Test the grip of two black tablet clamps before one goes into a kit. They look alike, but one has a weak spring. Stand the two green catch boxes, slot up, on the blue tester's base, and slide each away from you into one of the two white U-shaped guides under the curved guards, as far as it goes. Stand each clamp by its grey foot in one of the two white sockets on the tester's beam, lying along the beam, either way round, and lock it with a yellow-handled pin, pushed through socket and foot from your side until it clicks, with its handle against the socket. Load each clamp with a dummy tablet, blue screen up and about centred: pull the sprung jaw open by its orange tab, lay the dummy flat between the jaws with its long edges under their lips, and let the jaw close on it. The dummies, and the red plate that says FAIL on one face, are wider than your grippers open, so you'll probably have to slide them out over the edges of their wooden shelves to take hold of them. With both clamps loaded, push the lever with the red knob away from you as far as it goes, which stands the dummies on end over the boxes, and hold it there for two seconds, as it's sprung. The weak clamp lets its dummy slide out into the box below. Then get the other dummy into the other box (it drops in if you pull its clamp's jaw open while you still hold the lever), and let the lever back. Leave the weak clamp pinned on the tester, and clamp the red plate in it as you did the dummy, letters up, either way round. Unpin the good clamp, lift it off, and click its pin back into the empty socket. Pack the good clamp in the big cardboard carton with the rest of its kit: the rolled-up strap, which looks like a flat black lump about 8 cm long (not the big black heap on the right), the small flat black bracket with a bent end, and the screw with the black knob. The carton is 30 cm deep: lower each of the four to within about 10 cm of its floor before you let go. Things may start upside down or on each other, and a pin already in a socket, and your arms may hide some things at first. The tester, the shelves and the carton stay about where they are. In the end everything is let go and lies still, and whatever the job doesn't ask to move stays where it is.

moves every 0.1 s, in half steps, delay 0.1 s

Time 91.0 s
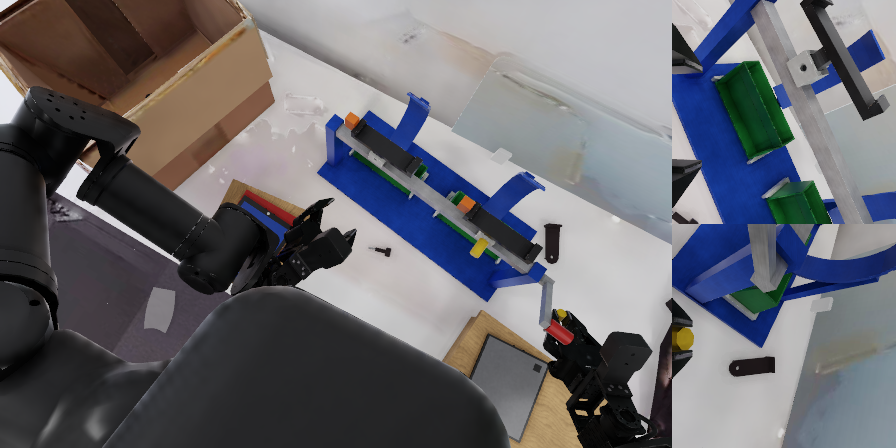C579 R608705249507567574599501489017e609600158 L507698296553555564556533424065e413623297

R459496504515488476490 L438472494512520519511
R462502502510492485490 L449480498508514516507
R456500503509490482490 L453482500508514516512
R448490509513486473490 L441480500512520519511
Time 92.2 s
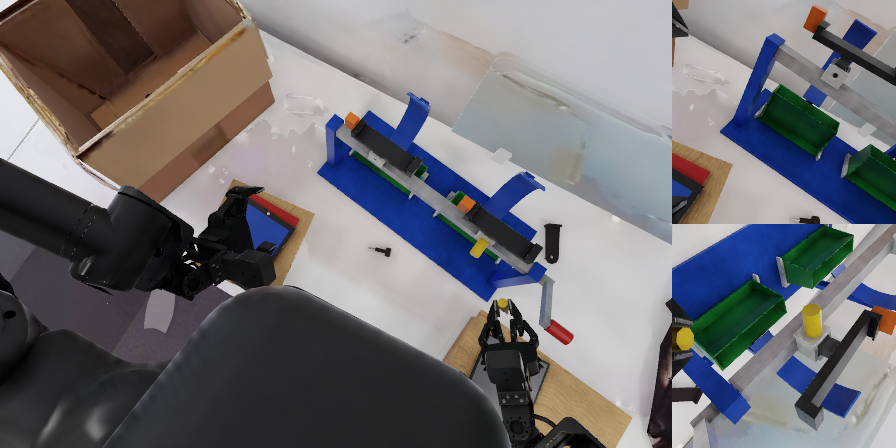C579 R579699255512546588588455512017e605610159 L474689295554562557508563423107e386600288

R435478523505486479490 L493496499
R435476523503484480490 L502496499
R437476522503486480490
R433476524505486479490
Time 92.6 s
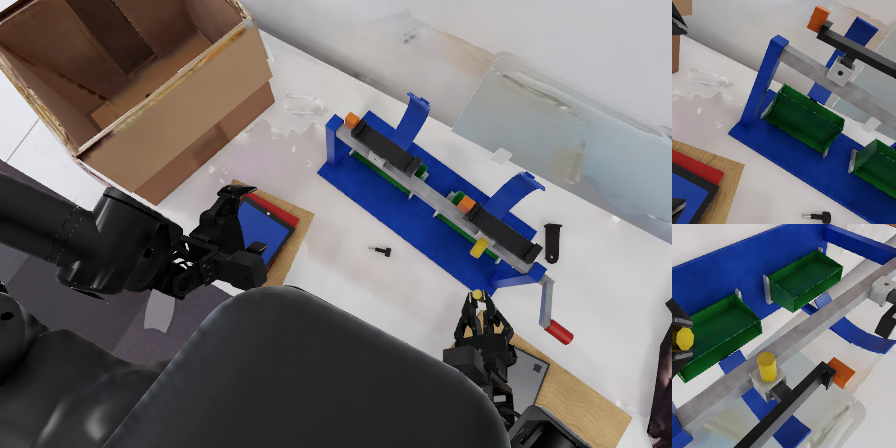C579 R569696259510543590580443519017e604614160 L473689295554562557507564423107e383598286

R433476522503486480490
R437476522503486480490
R433474524503484480490
R434478521503484480490e477540508
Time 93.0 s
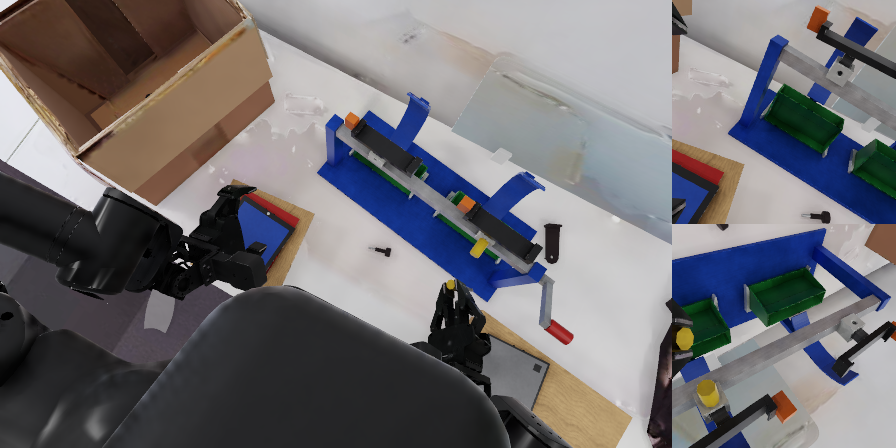C579 R554691264507540592565429526017e601621163 L473689295554562557507563423107e383598286

R433478524503484480490e474544511
R433480522503484480490
R439478521504486482490
R442484526506482481490
